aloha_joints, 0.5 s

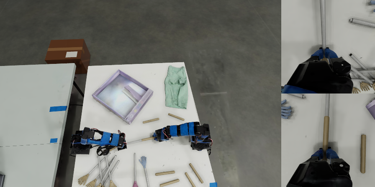R joints 7 1 35 35 -66, 24 -83 30, 3 34 -94, 96 26 12, 12. L joints 7 20 1 76 -66, -36 112 38, 2 10 -99, -97 -22 -4, 8. Camera -162 14 911, 47 -1 -88, 0 -100 1
[0.126, 0.344, 0.026, 1.321, -1.152, 0.07, 0.130, 0.012, 0.608, 0.612, -1.151, 0.11]

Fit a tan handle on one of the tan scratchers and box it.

[0.123, 0.347, 0.021, 1.314, -1.160, 0.00, 0.109, 0.027, 0.574, 0.589, -1.158, 0.00]
